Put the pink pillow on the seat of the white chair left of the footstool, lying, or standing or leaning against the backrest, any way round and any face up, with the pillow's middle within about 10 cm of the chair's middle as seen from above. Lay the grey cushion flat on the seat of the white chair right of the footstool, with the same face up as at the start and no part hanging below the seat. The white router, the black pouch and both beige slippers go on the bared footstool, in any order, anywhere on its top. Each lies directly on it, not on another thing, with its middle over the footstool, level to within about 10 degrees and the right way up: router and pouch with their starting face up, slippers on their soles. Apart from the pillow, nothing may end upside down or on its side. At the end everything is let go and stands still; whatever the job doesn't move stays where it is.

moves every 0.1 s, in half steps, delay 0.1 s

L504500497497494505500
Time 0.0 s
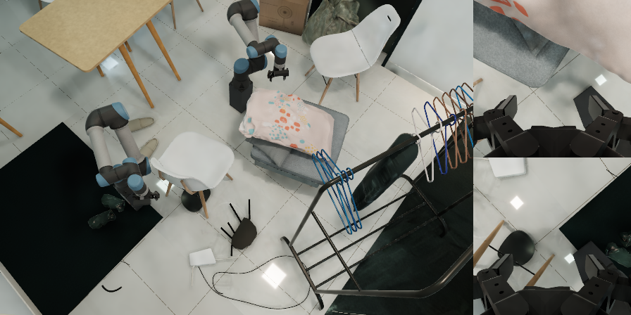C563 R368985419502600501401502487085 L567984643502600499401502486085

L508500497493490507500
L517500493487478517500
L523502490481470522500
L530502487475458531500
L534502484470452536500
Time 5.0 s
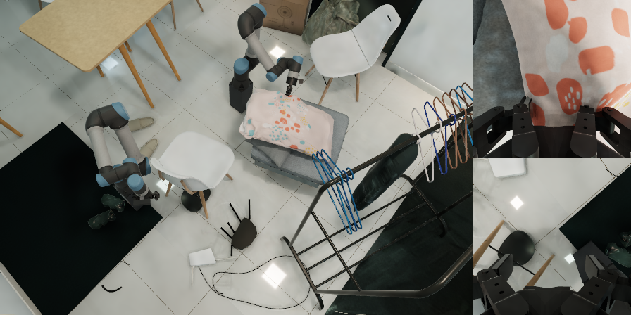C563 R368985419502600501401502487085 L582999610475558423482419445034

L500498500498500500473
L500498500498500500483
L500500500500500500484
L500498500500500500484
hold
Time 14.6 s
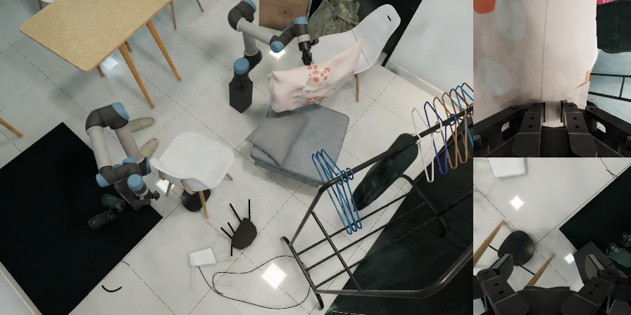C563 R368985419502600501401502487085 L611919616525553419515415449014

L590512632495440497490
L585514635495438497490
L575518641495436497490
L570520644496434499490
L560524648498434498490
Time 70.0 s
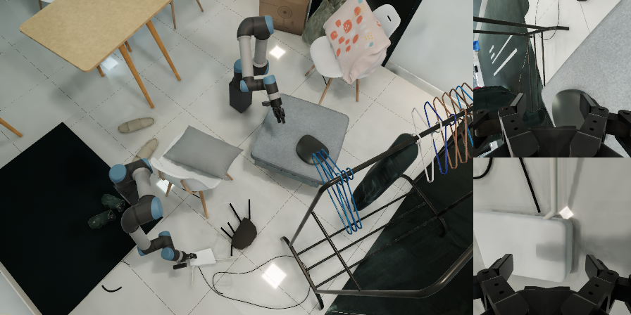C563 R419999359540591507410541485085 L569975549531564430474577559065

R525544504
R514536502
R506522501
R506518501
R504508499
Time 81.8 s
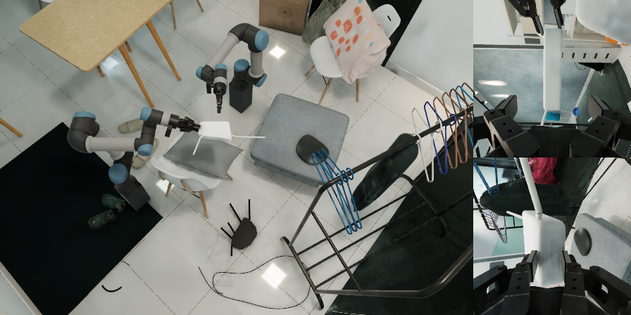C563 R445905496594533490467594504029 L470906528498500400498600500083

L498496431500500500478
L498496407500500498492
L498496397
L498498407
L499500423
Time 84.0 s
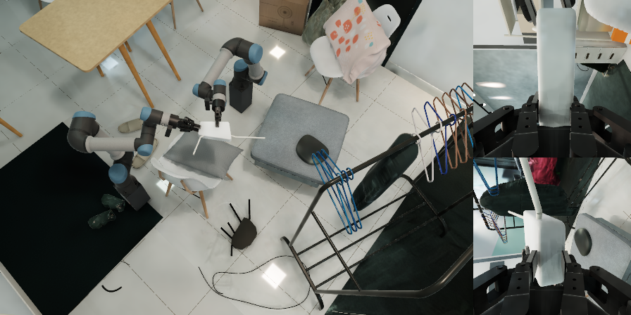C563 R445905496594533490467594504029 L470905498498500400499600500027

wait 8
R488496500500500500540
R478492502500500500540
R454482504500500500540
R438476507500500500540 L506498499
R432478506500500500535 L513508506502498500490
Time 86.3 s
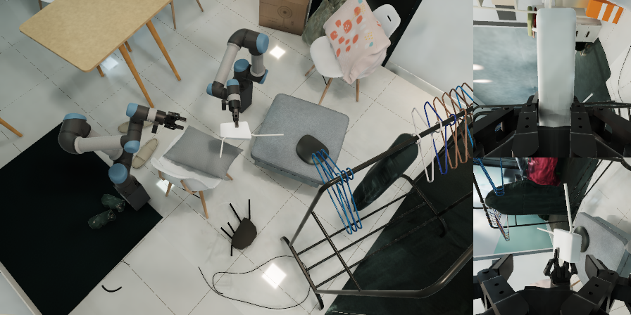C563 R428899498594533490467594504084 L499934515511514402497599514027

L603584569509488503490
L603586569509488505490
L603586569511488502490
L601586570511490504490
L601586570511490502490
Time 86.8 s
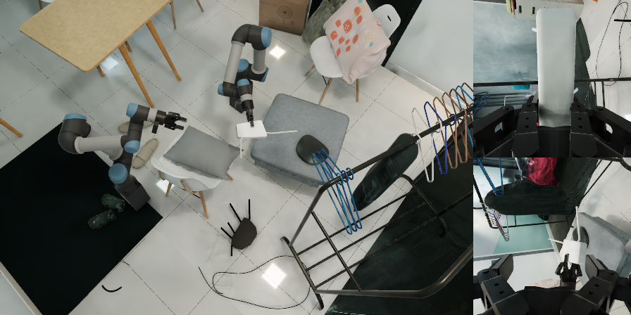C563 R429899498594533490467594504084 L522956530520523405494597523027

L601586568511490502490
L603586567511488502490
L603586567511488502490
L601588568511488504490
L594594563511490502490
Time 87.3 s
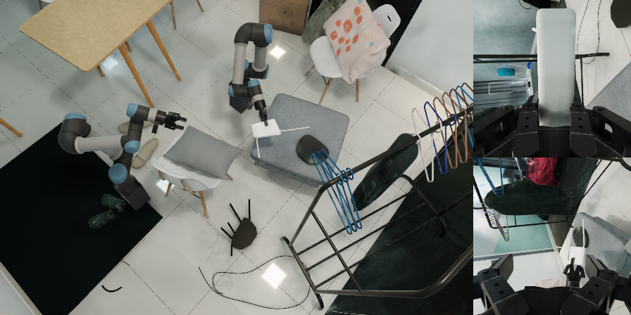C563 R429899498594533490467594504084 L546977545528533410490594531027

L589596557509490503490
L568604541506492501490
L552610528504494501490
L528612509
L516610501
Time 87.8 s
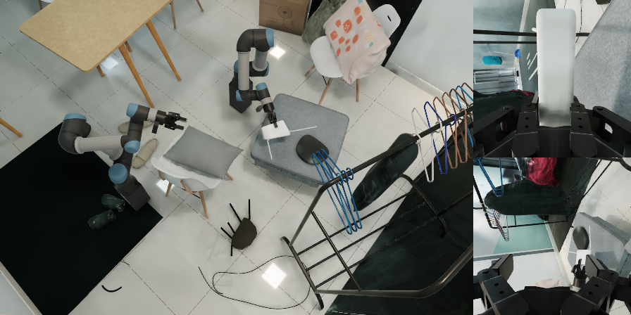C563 R429899498594533490467594504084 L562999555533539414486592536027

L505598495
L501590494
L501570496
L499556496
L500536498
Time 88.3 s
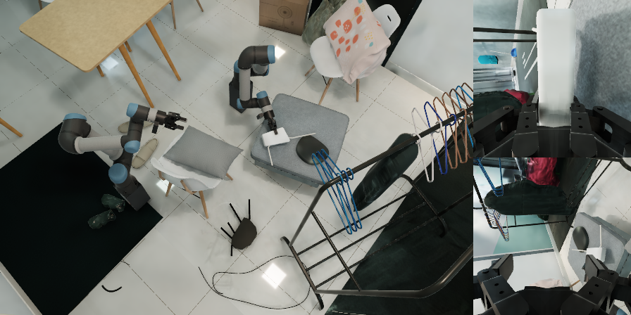C563 R429899498594533490467594504084 L564999554533539414486592536027

L498526498
L498512498
L498504498
L498496498
L498496498
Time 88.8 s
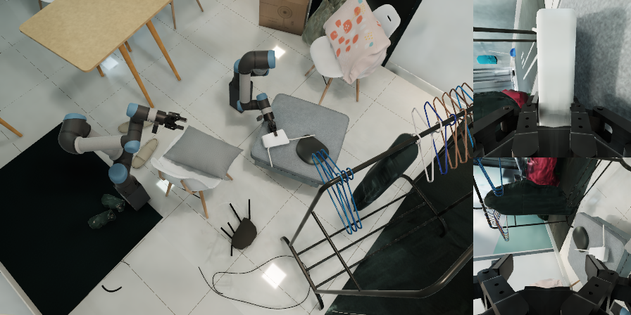C563 R429899498594533490467594504084 L564999554533539414486592536027

L498496498
L498496498
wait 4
L500498500500500500528
L500498500500500500528
L500498500500500500528
L500500500500500500520
L500500500502500500508
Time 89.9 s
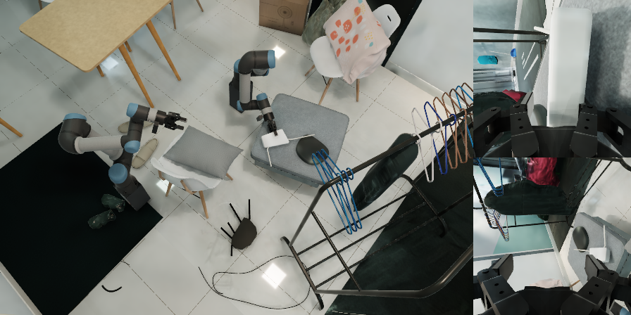C563 R429899498594533490467594504084 L564999554533539414486592536051

hold
hold
hold
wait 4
L497510507
L496520513
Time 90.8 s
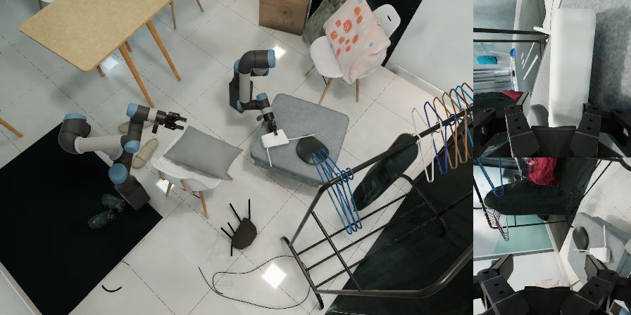C563 R429899498594533490467594504084 L564999554533539414486592537055

L489518528
L487510539
L482502548
L482498548
L482474546
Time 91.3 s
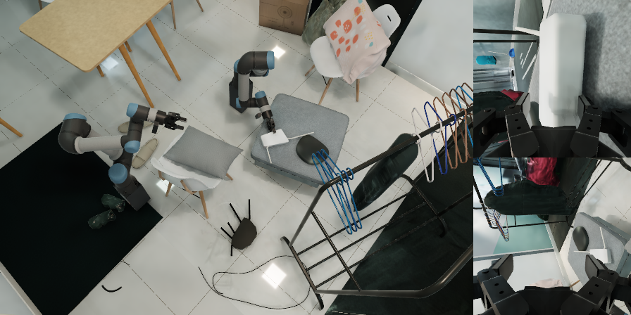C563 R429899498594533490467594504084 L561999562533540414486592537055

L483452544
L481416542
L475402543500502500500
L446400542509516492500
L422414540516528487500
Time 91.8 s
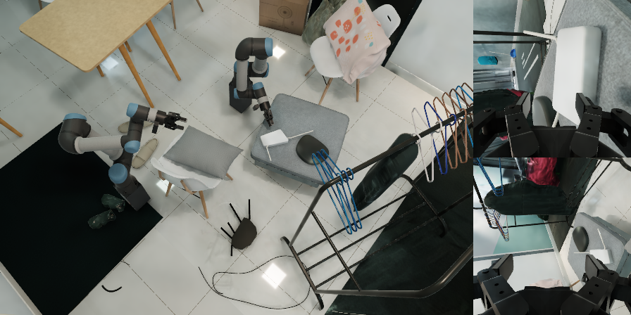C563 R429899498594533490467594504084 L556999571532540414487592538055

L388438536527544479500
L372450533530550476500
L358460533534556474500
L356460533534558474500
L354460536536558473500
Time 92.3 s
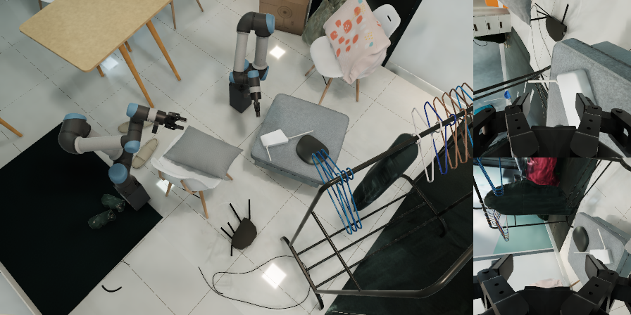C563 R429899498594533490467594504084 L530999579510555417519580556055

L354458534536558471500
L352458536534558472500
L354460534534560472500
L350466536532560474500
L350472536530560472500
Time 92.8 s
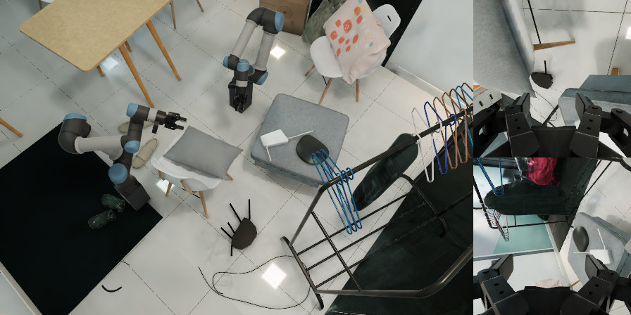C563 R429899498594533490467594504084 L497992587491576436562555557055

L347486541524562474500
L349494543518562475500
L349510545512562478500
L351518544509562480500
L351528544507562481500
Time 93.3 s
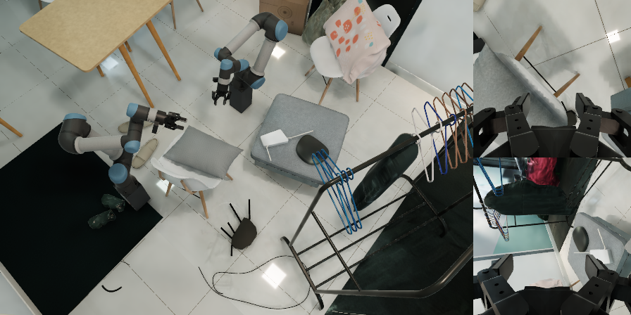C563 R429899498594533490467594504084 L463990596481588456591532526055

L352530546505562481500
L352532546503560481500
L352532546503562481500
L352532546505562481500
L354532546505562481500
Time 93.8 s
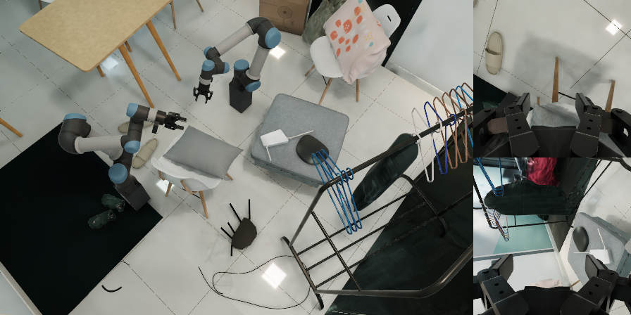C563 R429899498594533490467594504084 L429997606477592469596518480055

L355540542503560481500
L354546538503558483500
L360564526502554486500
L365576519500550488500
L379598503498542490500
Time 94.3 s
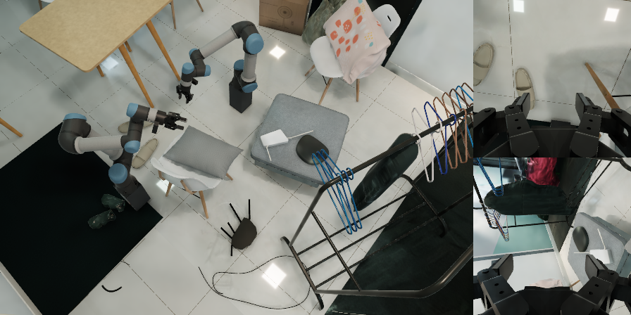C563 R429899498594533490467594504084 L397999615478596482579506439055

L388608495499536494500
L400620483497530496500
L403624480498528498500
L411620479498524498500
L415614480498524498500
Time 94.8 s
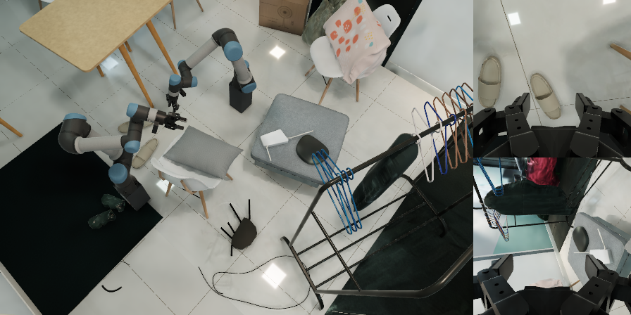C563 R429899498594533490467594504084 L373999612477596485560502420055

L432596483498520498500
L440582484498516500500
L460556491500510500500
L470542493500508500500
L489522496
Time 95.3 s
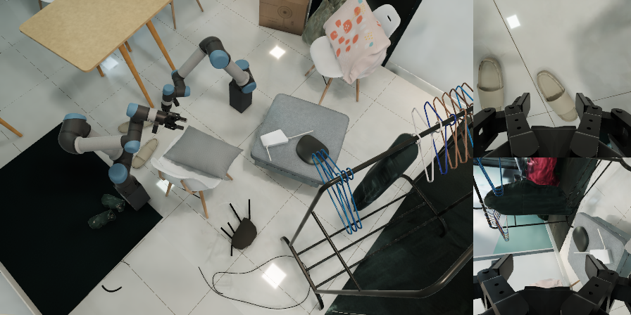C563 R429899498594533490467594504084 L359999609476596487549500413055

L495512497
L500506500
L500504500
L500506500
L502504500
hold
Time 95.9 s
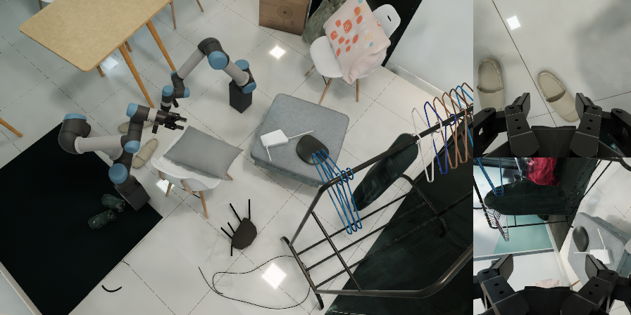C563 R429899498594533490467594504084 L358999609476596487548500412055

hold
hold
L491514497500496498530
L483530495502492498530
L461564488505482493528
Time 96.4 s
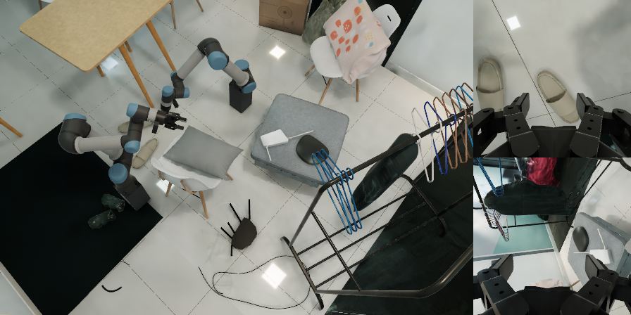C563 R429899498594533490467594504084 L357999609476596487549500413063

L449588485508476490516
L429616480512468488505
L425630479512466488500
L419638478514464487500
L421638477514464485500
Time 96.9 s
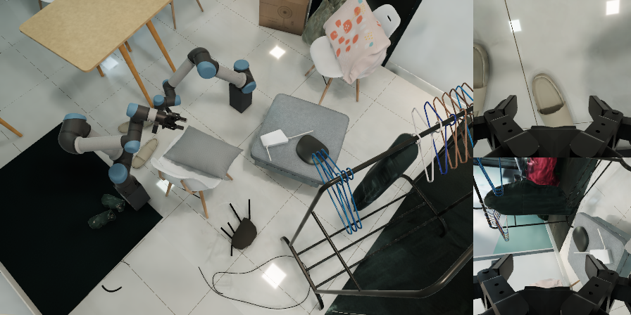C563 R429899498594533490467594504084 L343999604486599490567502425085

L421632479514464485500
L426626481512466486500
L438606482510472490500
L451590484509476492500
L468562489505484493500
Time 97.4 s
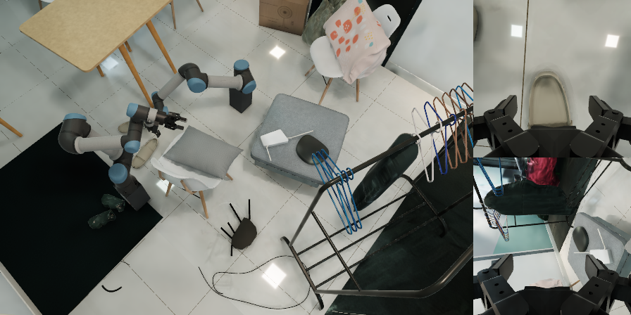C563 R429899498594533490467594504084 L327999600497600498583501445085

L477544494503488495500
L491522497502494498500
L498512500
hold
hold
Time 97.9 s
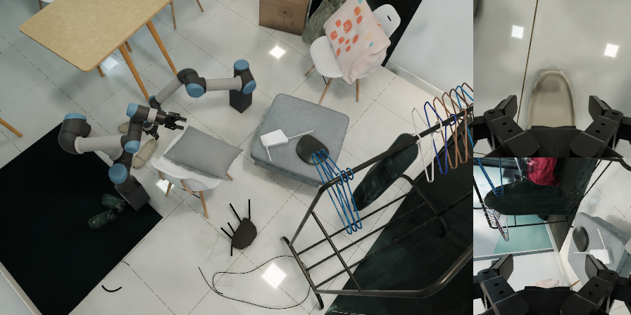C563 R429899498594533490467594504084 L323999599500600500587500451085

hold
L500516500
L500532500
L500564500500502500500
L500582500
L498584500
L498572500
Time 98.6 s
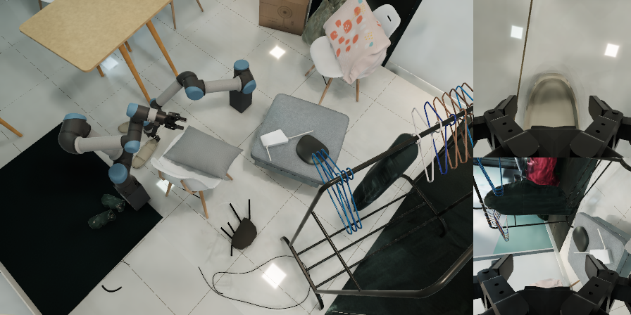C563 R429899498594533490467594504084 L323999599500600500587500450085

L500554500
L500542500
L500522500
L498510500
hold
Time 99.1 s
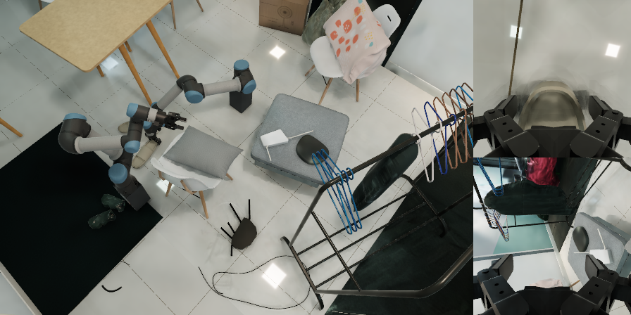C563 R429899498594533490467594504084 L323999599500600500587500450085

hold
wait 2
L500500500500500500460
L500500500500500500460
L500500500500500500460
L500500500500500500460
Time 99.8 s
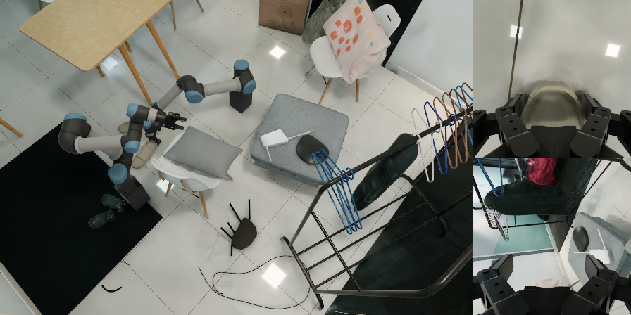C563 R429899498594533490467594504084 L323999599500600500587500450068

L500500500500500500460
L500500500500500500460
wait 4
L500482500
L500464500
L504420501500502500490
L505386503
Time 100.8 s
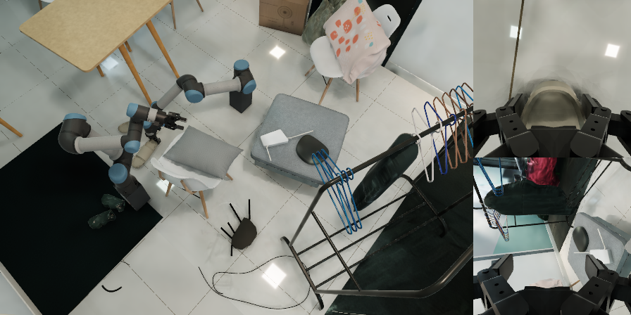C563 R429899498594533490467594504084 L323999599500600500587500450068

L518350511500506500490
L525336516500508500490
L543338523500512500490
L547346526498512502490
L548372528498510502490
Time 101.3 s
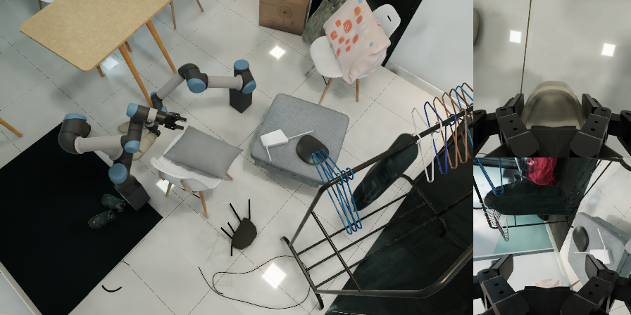C563 R429899498594533490467594504084 L330999602501600501584499445068

L541390525498510502490
L527422518500508502490
L518440511500506502490
L507468505
L502480502
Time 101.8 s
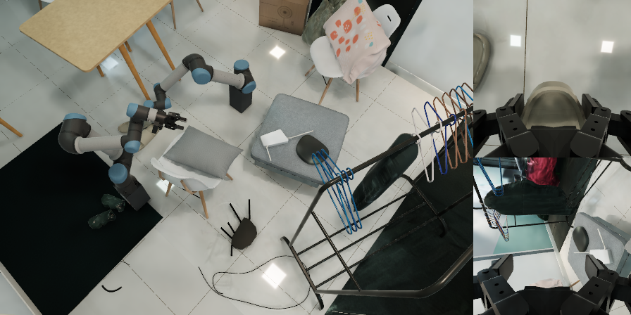C563 R429899498594533490467594504084 L338999607501600501580500440068

L498488500
L498488500
L498488500
L498490500
L498494500
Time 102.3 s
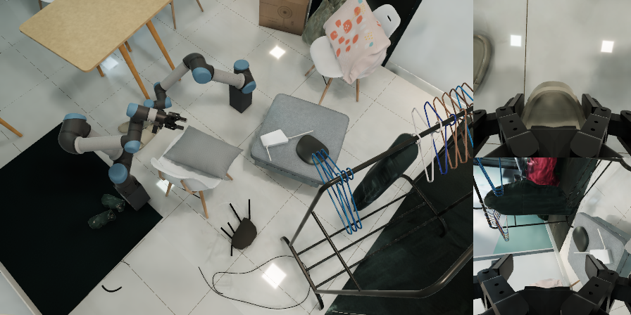C563 R429899498594533490467594504084 L338999607500600500580500440068

hold
hold
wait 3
L511486504500502500490
L522472508500504500490
L548436520500510500490
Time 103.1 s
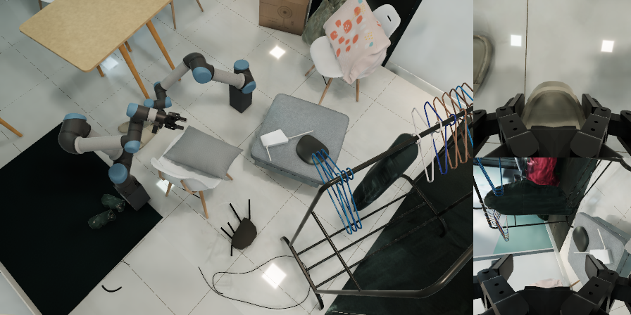C563 R429899498594533490467594504084 L339999607500600500580500440068

L564412529500514500490
L588382539500520500490
L595370544500522500490
L604362547500524500490
L604364547500522500490
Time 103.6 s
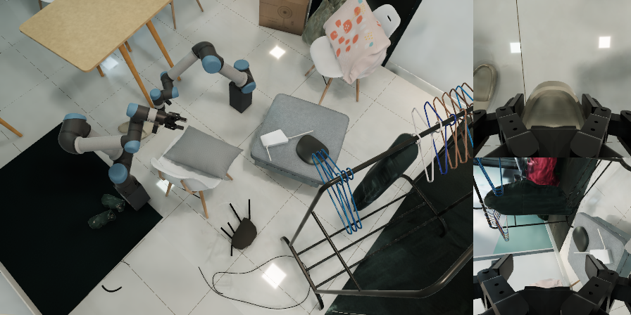C563 R429899498594533490467594504084 L356999615500600500571500430068

L606364547500522500490
L606364547500522500490
L608366540500520500490
L614370535500516500490
L625378521500506500490
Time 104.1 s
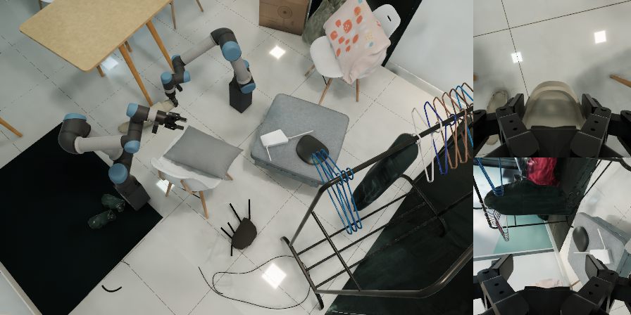C563 R429899498594533490467594504084 L380999625500600500558500419068

L634386509500498498490
L644400489500486498490
L648412476500480498490
L657426458500470500490
L658436450500464500490
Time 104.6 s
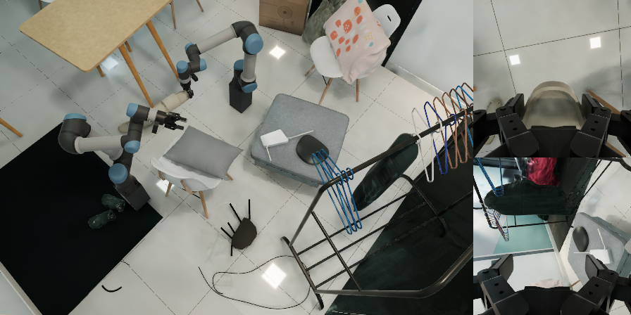C563 R429899498594533490467594504084 L411999624500600500563500423068

L660446442500458500490
L660448442500456500490
L665452443500454500490
L666456449502452500490
L670466460502448500490
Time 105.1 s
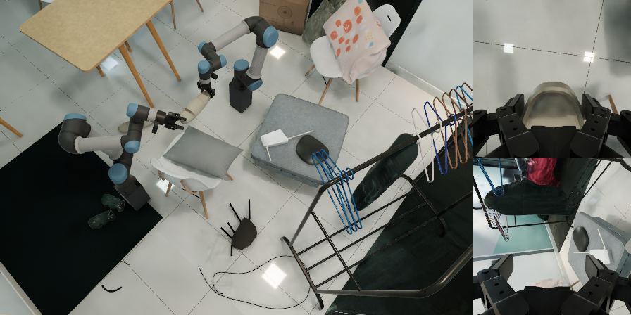C563 R429899498594533490467594504084 L447986612500600500585500447068

L672474472502446500490
L675486492500442500490
L677496502500440498490
L676510520500438498490
L676520530502438500490
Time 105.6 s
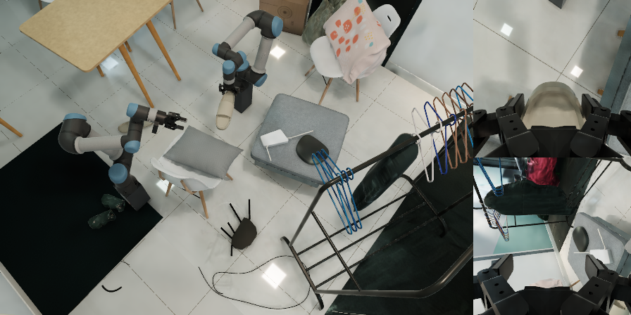C563 R429899498594533490467594504084 L487982608500600500599500488067

L672528541502436500490
L672530543502436500490
L670532545500436500490
L670532545500436500490
L670532545500436500490
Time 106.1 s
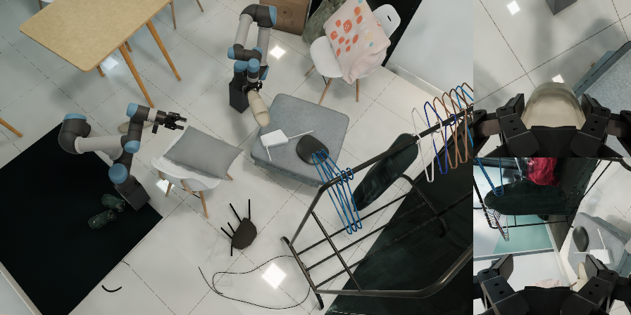C563 R429899498594533490467594504084 L526987617500600500593500537067

L670532545502436500490
L672534545502436500490
L670534545502436500490
L664536542500438500490
L657538540500442500490
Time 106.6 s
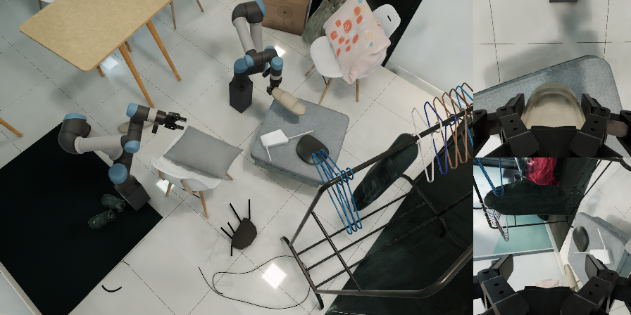C563 R429899498594533490467594504084 L564994628500600500564500577067

L629568532500452500490
L606596526500462502490
L559628514500478502490
L530640507502488502490
L504628501
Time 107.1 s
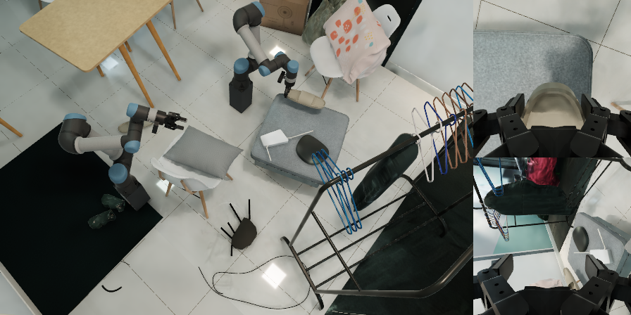C563 R429899498594533490467594504084 L588999634500600499538501593067

L502608502
L500576502
L500562502
L500544502
L500540502
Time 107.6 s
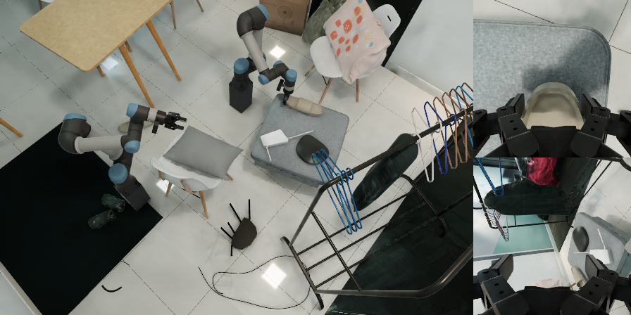C563 R429899498594533490467594504084 L588999634500600500537500593067

L500526502
L500516502
L500508502
L500506502
L500506502
L500504502
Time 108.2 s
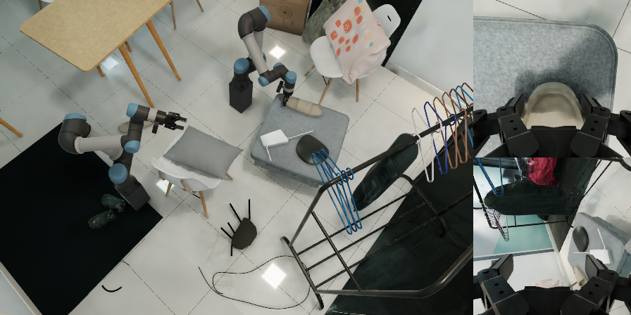C563 R429899498594533490467594504084 L588999634500600500537500593067

hold
hold
hold
L500500500500500500518
L500500500500500500518
L500500500500500500518
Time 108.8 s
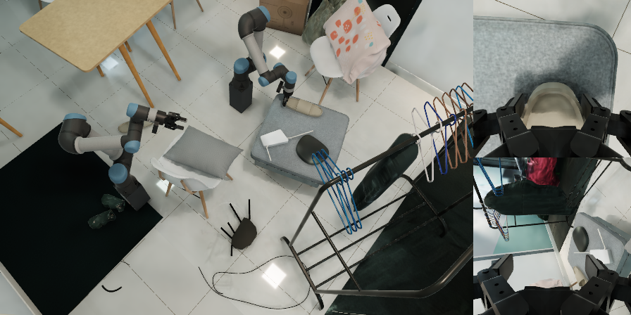C563 R429899498594533490467594504084 L588999634500600500537500593070

L500500500500500500512
hold
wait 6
L500484500
L500470500
L500424500
